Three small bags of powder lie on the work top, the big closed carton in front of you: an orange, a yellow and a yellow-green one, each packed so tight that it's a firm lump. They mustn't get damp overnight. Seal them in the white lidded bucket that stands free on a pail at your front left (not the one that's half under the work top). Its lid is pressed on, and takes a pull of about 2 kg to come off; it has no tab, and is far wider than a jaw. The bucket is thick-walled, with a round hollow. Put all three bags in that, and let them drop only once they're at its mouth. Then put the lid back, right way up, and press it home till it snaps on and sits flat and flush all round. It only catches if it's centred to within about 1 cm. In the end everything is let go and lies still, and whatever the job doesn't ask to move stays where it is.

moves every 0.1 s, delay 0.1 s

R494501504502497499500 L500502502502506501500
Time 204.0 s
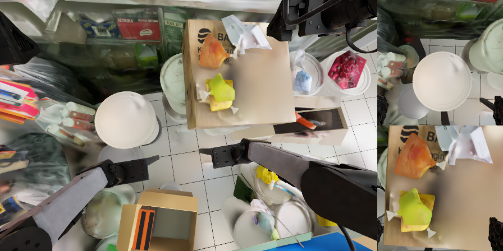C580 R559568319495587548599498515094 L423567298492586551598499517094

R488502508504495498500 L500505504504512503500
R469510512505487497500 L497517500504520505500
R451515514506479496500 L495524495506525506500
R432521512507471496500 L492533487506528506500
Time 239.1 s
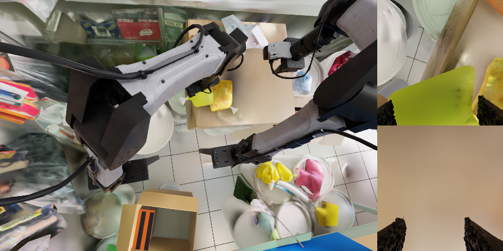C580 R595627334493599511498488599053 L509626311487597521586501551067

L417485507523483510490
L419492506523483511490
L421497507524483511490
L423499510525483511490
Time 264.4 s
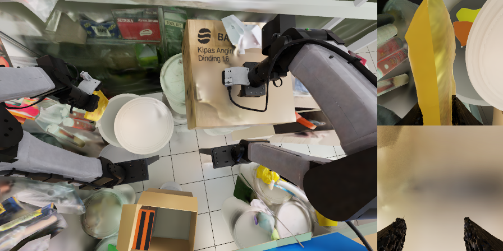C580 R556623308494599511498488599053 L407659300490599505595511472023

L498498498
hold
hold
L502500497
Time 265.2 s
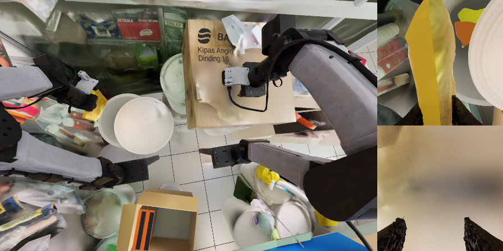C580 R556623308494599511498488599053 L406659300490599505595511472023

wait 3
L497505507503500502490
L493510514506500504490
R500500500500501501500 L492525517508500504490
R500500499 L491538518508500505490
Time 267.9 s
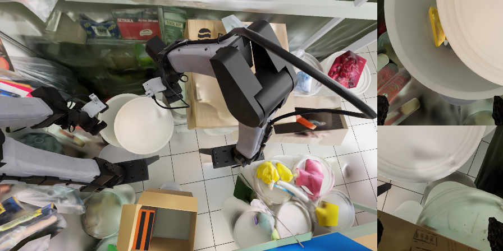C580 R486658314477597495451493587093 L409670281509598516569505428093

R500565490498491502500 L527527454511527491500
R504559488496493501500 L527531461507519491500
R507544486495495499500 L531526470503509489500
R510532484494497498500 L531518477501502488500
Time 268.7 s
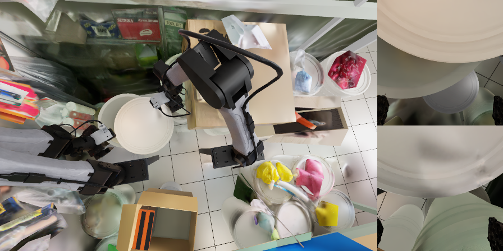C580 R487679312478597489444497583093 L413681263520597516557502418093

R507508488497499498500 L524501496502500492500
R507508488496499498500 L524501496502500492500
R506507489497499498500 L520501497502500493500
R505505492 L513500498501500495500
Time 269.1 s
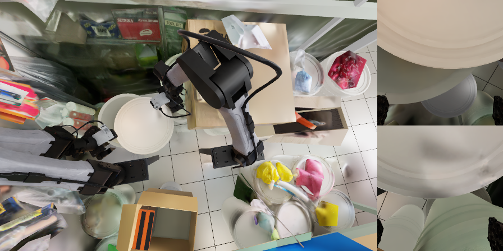C580 R488681310479597488444498583093 L418681262525595517557500418093

R503502495 L506500500
L503500500
L502500499
hold
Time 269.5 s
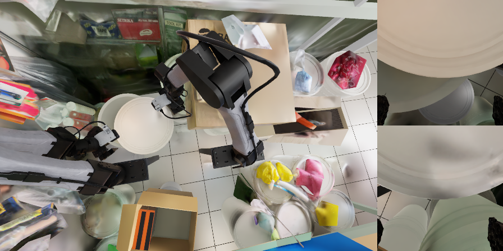C580 R489681309480597487444500583093 L419681263527595518557500418093

hold
R499508499 L502506499
R499516497 L502511499
R499526498 L501521499
R498530499 L497527501
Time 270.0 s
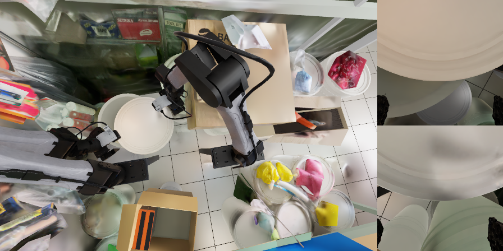C580 R490686308481597485444501583093 L421684261529594517557497418093

R495532501 L494532504501500503500
R492531504502500503500 L488534508503500505500
R488527507503500503500 L484532510503500507500
R485522510504501504500 L485528510503500506500
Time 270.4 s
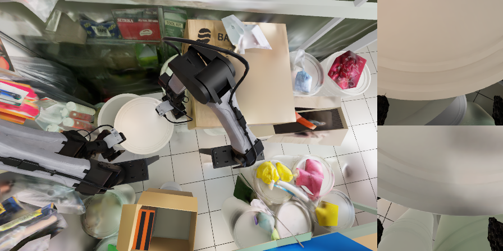C580 R492698305483597483443505582093 L423695260531594516557495418093

R484512509504501504500 L487518511503500506500
R484505507503501504500 L492511510502500505500
R483498505503501503500 L495503510502500504500
R483494504502501502500 L498499510501499503500
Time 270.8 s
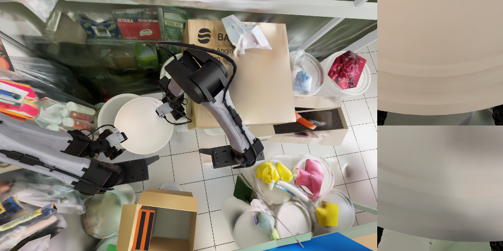C580 R490702306481597484443502582093 L422699262528594517555499417093

R484493503502502502500 L500497508
R486493503502502502500 L502496507
R488493505502502501500 L501496505
R490493506502502502500 L498496505
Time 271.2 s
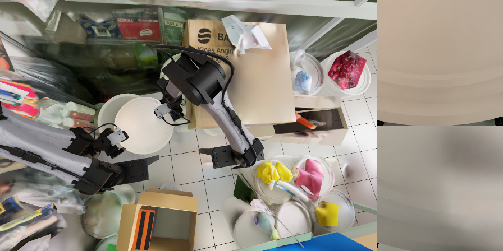C580 R488701304481597484442502581093 L423699263528594517555498417093

R490493507502502502500 L495497505501498502500
R491493507502502502500 L494497505501498502500
R491493507502502502500 L495497505
R491493507502502502500 L495497505
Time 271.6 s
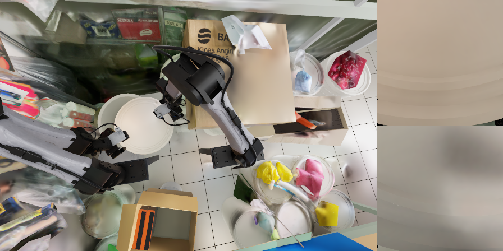C580 R488701304481597485443502582093 L423699264528594517556498417093

R491494507 L495497505
R493494506 L495497504
R495495505 L495497504
R497495503 L497498502
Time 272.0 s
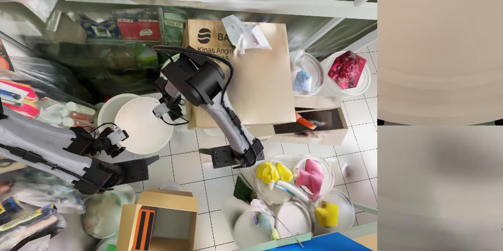C580 R487701305480597485444501583093 L422698265527595518557499418093

R497496503
R497496503
R498497502
R499498501
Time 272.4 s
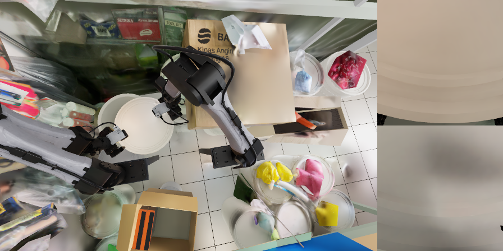C580 R486700306479597486444500583093 L422698265526595518557500418093

hold
hold
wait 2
R496500496 L505500503
R492500493 L509500506
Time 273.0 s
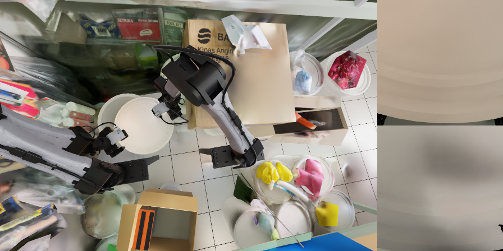C580 R485700306479597486444500583093 L422698265527595518557500418093

R488500491 L512500508
R487500492 L512501509
R486499494499499503500 L511500507502499497500
R482497492497496507500 L512498504504499493500
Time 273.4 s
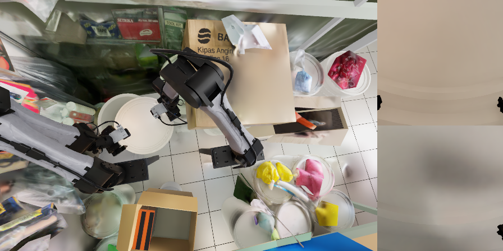C580 R484700305481597488447500585093 L424698266524596516556500417093

R477494488495494510495 L517496503506499489494
R472492486494493512495 L522494504506499487494
R467486482493492514490 L528489505507499484489
R462481478492491517492 L534484505508499481492
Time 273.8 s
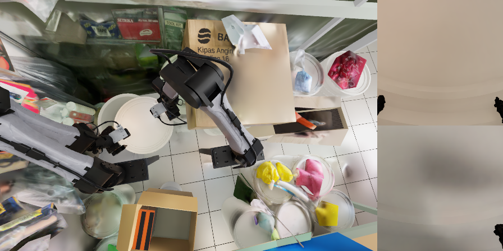C580 R484700306480597489446499584086 L424698266524596516556500417085

R463474477491491516495 L534477506508499481495
R465469477491491516500 L534471505507499481500
R466464475490491515500 L535467504507499481500
R468464473490490514500 L537466501505499479500
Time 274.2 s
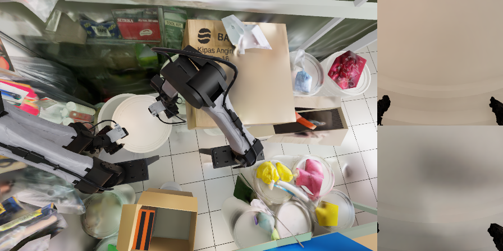C580 R481694308477597491446495584082 L421693268521596519557504418081

R467470473489489511500 L535471499504498479500
R466476475489489509500 L530476498504497479500
R455482478489486508500 L523482498504495478500
R445485481489485509500 L516485501505493479500
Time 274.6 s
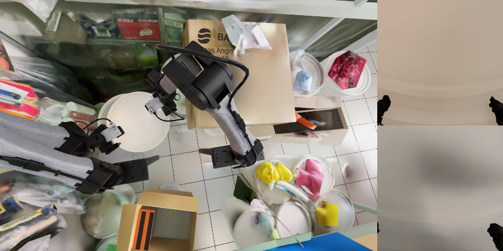C580 R475687310477597490442495581082 L418688267522595521561503421081

R440490482488484509495 L510488506507492479495
R443502479486484507495 L510488507507493479495
R450512474484485505500 L516491505507494477500
R455516470483485503500 L519493505507495477500
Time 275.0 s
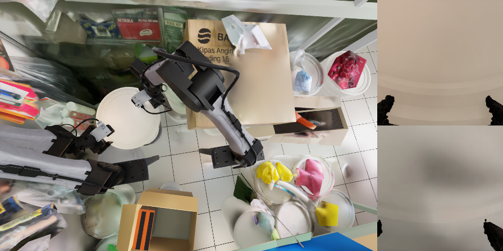C580 R461683317474596489434490575078 L408687269519595526569506428077

R461517466483486503500 L523496505507496477500
R465517464483487502500 L526499504507497478500
R473519460483488501500 L531502504507499478500
R477521458484489501500 L534503504507499479500
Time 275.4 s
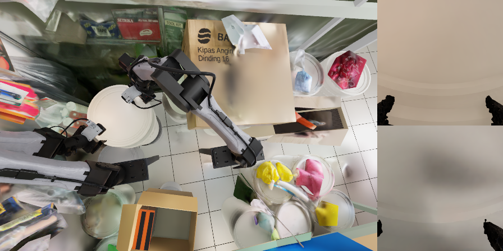C580 R450684321473595486429491570078 L401687269519594530574506433077

R484522456484490501500 L537505504506501479500
R487522456484491502500 L539505505506502480500
R488523455485492502500 L540506505507502480500
R488524455485492503500 L541507505507502481500
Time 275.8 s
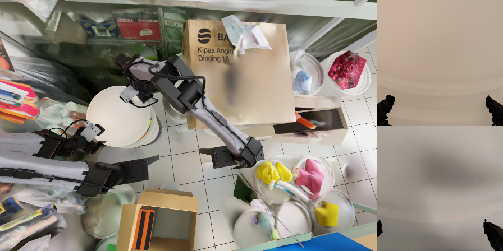C580 R449687322475596484428493569078 L400690269521593530575504434077

R488524456486493503500 L540508506507502482500
R487525456486493504500 L537508507507502483500
R488525459487493504500 L534508507507502485500
R489525462488494504500 L531508507507502486500
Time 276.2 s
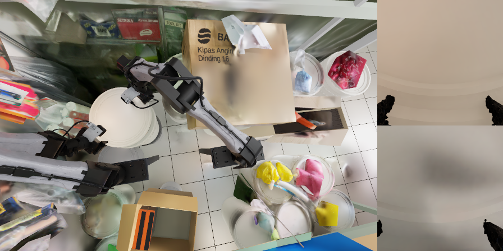C580 R449690321477596483428495569078 L401693268523593529575502434077

R492526466489494503500 L528508506506502488500
R494526470491495502500 L525509505505502489500
R497525476493496501500 L519508504504502492500
R502525482494497499500 L514508502503502494500
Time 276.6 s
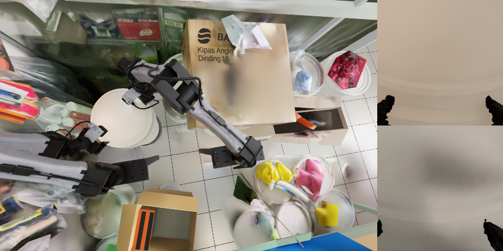C580 R450692321477596482428496569078 L402695268524593529575501434077

R510525490496498497500 L507508496501502496500
R518527497497498496500 L501508490500502497500
R523524501496498496500 L498506485500502496500
R527522506496499495500 L497504480499502495500
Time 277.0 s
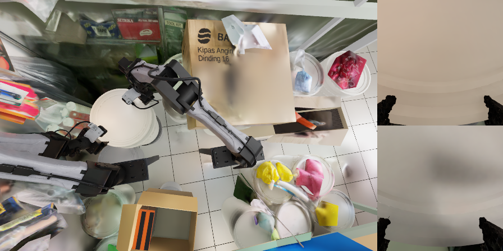C580 R449693321477596483427495568077 L400695267522593530575503434076

R527513503496499495500 L501495484499502495500
R526504500496500495500 L507487488499503495500
R523492494495499495508 L510476493498503495508
R517478493496499496508 L506466496499502497508
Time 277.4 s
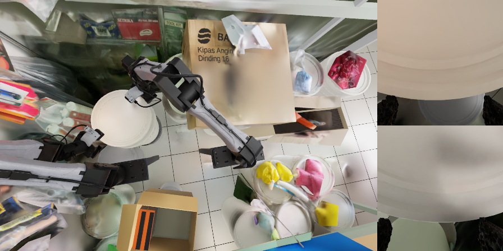C580 R454694322479596481427498568080 L398692264524592530575502434079

R507468495498499498500 L507467499499502497505
R503467494 L513473499498502496500
R507481492497499497500 L514485499498501495500
R513497490495499495500 L514493498498501494500
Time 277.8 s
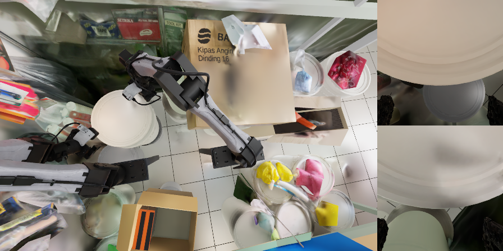C580 R452682325475596484427493568085 L399682265523593530574503432084

R517507487494499493500 L510498497498500495500
R517509487494499493500 L507499497499500496500
R515508489495500494500 L506499498499500497500
R514508490495500495500 L506499498499500497500
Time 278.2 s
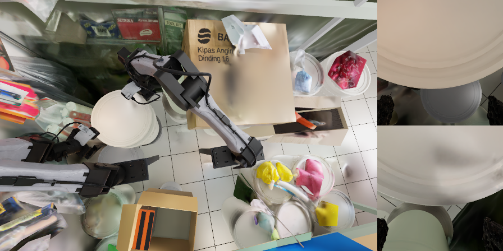C580 R453682324477596483427495568085 L400682264525592529573502432084

R512508491496500496500 L504499498
R510507493497499496500 L503500499
R507505496498499498500
R503504499
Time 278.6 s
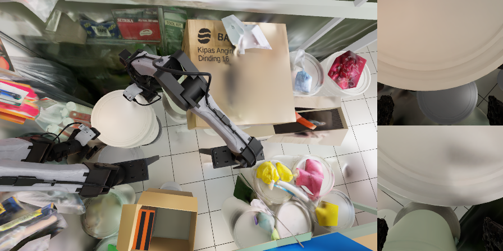C580 R455683322481596480427500568085 L401682264527592528573499432084

R501504500
R501503500
R501503500
R501503500
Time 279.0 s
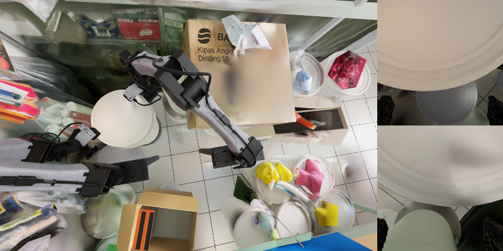C580 R455683322481596480426500568085 L401682264527592528573499432084

R501503499
R500503499
R500503499
R501503499
R501503500
R501503500
R500503499
R500503499
R500503499
R501503500
R498502503500502499506 L492501503499501500505
R495501505500504499506 L484501507499503501505
R493506508501505499507 L480507508499504501507
R492508510501506499500 L486515505497505499505
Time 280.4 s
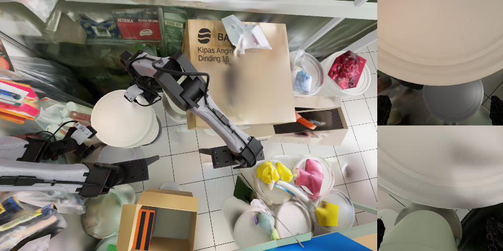C580 R455686322481596479427500568092 L394681267523593530573504431091

R494514509501505499500 L499525498496504496500
R498520507501504499500 L506530495496504496500
R500524504501503499500 L509533493497503497500
R497525504502503500500 L506535495498503499500
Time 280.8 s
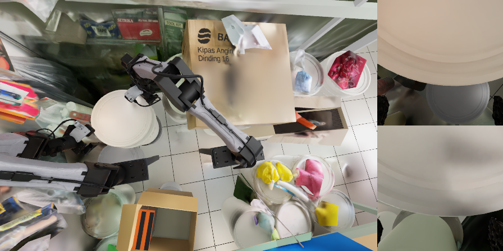C580 R455693321482596478428503570094 L394689267528592527572498431093

R492522508503502501500 L500534498499503502500
R488518511505502503500 L496532500499503504500
R486509511505502503500 L497523501500502504500
R487502509505502503500 L499517502499502504500
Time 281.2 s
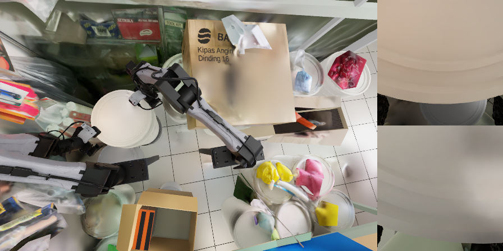C580 R456702320484596477429505570094 L395697267530592527572497430093

R484495508505502503500 L501509502499502504500
R484490506505502503500 L503504503499502503500
R483489504505502503500 L506502502
R482488504504502503500 L508500501
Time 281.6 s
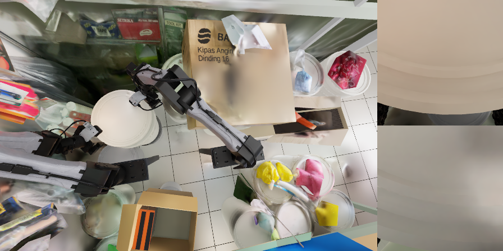C580 R455703320483596477429504571094 L395698269528592527570500429093

R485488505504502502500 L506500499
R486488507504501502500 L502500499
R487488508504501503500 L498500499
R489488508504501502500 L498500499
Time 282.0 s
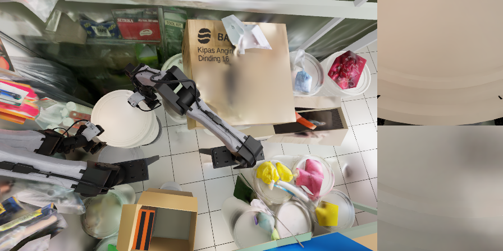C580 R453702320482596478429503571094 L397698270529592526570498429093

R491491505503501501500 L498500498
R491491505503501501500 L498500498
R492491505503501501500 L498500499
R495493504 L497500499
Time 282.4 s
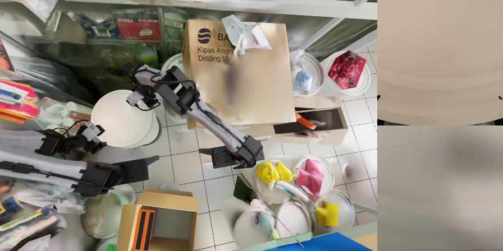C580 R452701321481596479430501571094 L397698269529592526570498429093

R497495504 L496500499
R497495503 L497499499
R497495503 L498499499
R499497501 L499499499
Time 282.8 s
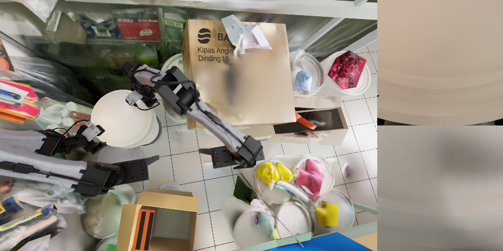C580 R452701321481596480430501572094 L397699269528592526570499429093

R499497501
R499497501
R499497501
R499497501
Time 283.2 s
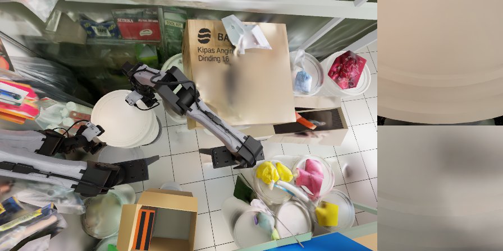C580 R451701322481596481430501572094 L397698269527593526570499429093

R499497501
R499498500
R500498500
R500498500
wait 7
R496499496 L504500504
R492499492 L508500508
R489499489 L510500511
R485499486 L509500512
R482496484498499504500 L508499507502499497500
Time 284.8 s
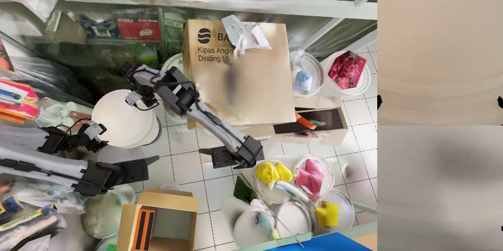C580 R452701321483597483430501572094 L400698271527593524569498428093

R479494481495498507500 L508498504504499495500
R473492476493496510494 L514496504505499492494
R468490470492495512494 L519494505507500489494
R462485464490494514489 L525489507508500487490
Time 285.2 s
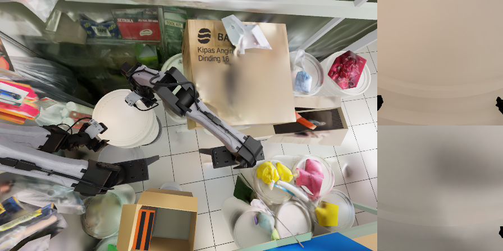C580 R452700321484597483431502572089 L399698272527593525570499429088

R456480459488493517492 L532484509509500484493
R456474460489493517495 L531478509509501484495
R455468461489493517500 L530474510508500484500
R456463461489492517500 L531471509508499485500
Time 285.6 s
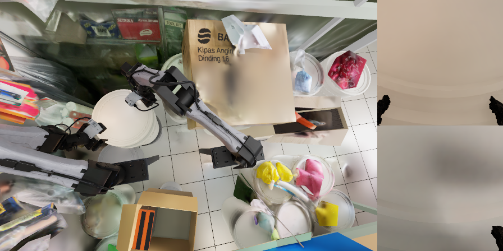C580 R452697321483597482432502573081 L398695272526593526569501428081

R458463461489491517500 L533472508508499485500
R469471460490491514500 L538477503507498484500
R476479461490491512500 L541482500506498484500
R478486461490491512500 L544487499506498484500
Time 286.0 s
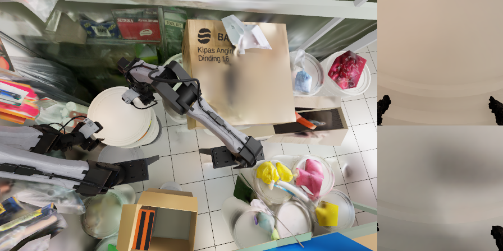C580 R452691320483597482432502573081 L399690271525593526569502428080

R477490463491491513500 L543489501506498484500
R475492465492491514500 L540492503507498485495
R472492468492491516500 L537494506509498486495
R467491472493491517495 L533495510510497487500
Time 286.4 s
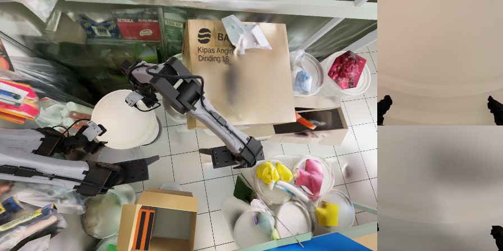C580 R457692317486597480432505573081 L403690268527594523570498428077

R465492473493491517495 L530495512510498487500
R464492474493491516500 L528497513510498486500
R465493473492491516500 L528498513510498486500
R465496473492491515500 L529500513510498485500
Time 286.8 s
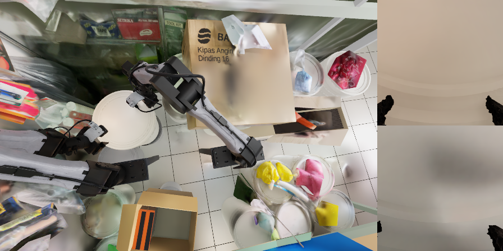C580 R457693317484597480432504573077 L404690267525594524570499428076

R466498473492491515500 L529503513510498485500
R467501472492491515500 L531506512509498485500
R467504472492491515500 L533507511509498484500
R469507474493492514500 L531508510508498485500
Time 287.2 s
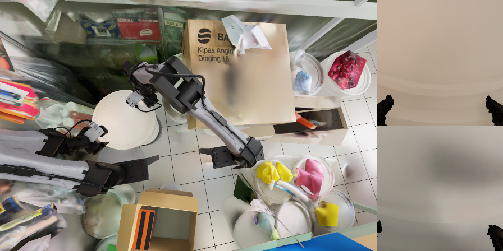C580 R456693317483597481431502573077 L403692267524594524570500429076

R472511476493492512500 L529509509508498485500
R476514479494493511500 L526509508507498487500
R479517482494494510500 L524509507506499488500
R484519487496495508500 L519508505505499491500
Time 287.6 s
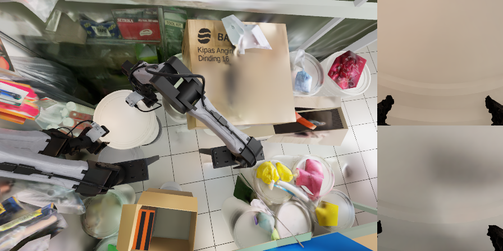C580 R455693318482597482431501572077 L403695268524594525571500429076

R490521492497496505500 L514508503504499493500
R499523499498497503500 L506507498503499495500
R508525506500498501500 L499508492501499496500
R515524509 L495506487501499497500
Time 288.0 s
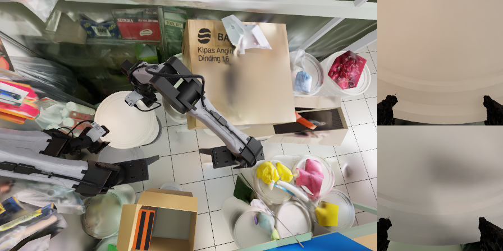C580 R454692318481596482430499571077 L402695268523594526571502430076

R519522513 L493504483500500496500
R518513510 L502495484500501494500
R516504507 L508487489499502494500
R511492502498499499508 L511476493499503494508
